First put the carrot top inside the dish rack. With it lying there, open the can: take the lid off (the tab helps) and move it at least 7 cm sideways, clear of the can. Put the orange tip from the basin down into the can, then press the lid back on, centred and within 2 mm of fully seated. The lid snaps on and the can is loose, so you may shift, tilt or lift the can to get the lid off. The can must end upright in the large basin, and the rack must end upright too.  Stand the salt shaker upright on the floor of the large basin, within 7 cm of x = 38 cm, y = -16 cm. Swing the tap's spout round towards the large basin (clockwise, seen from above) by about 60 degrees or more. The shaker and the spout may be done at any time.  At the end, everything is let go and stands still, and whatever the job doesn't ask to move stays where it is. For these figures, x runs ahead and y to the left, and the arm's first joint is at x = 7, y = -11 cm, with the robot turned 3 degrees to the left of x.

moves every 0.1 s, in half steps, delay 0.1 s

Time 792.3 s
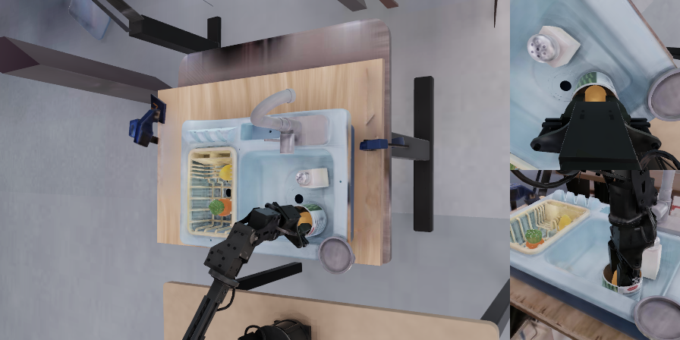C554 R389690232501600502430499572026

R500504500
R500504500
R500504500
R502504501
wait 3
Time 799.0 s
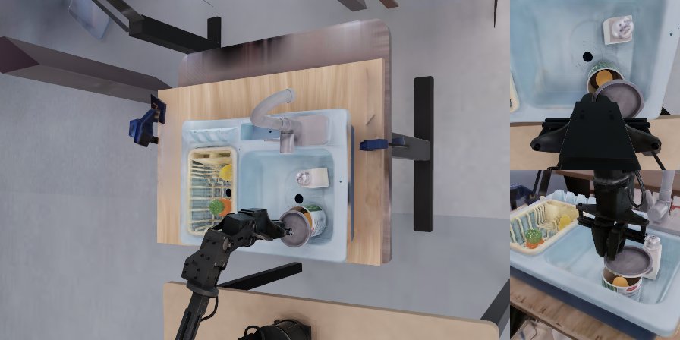C554 R383678231500600501400500502006

R487508506
R489510507
R489512507
R490510505
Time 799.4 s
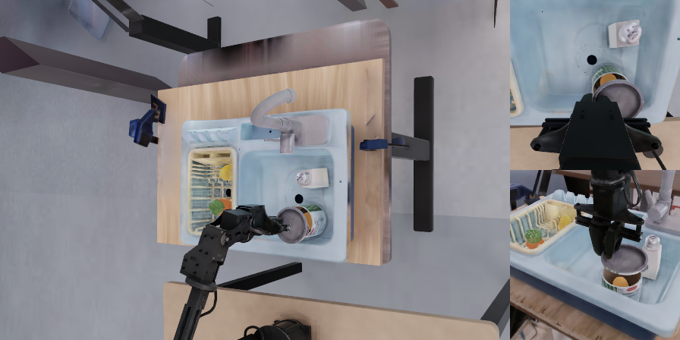C554 R382680232500600501400500502006

R493506503
R496504500
R495502501
hold
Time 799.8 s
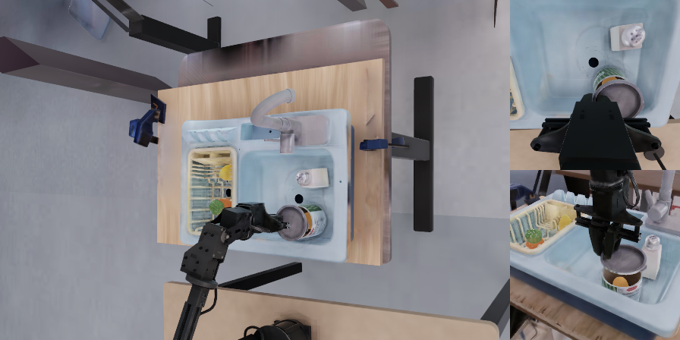C554 R381680233500600501400500502006

hold
hold
hold
hold
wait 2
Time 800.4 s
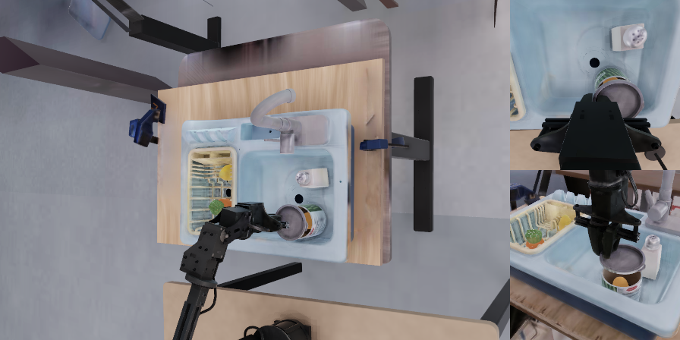C554 R381680233500600501400500502006

hold
R502512497500500500490
R506520494
R505516496
R504514498
R502516497
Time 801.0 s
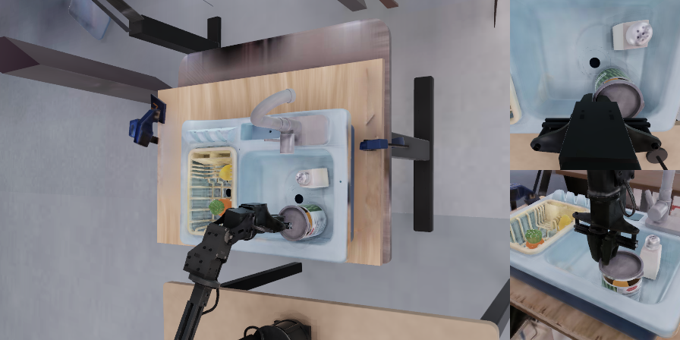C554 R381684233500600502400500502006

R505516496
R504514498
R503510499
R502512497
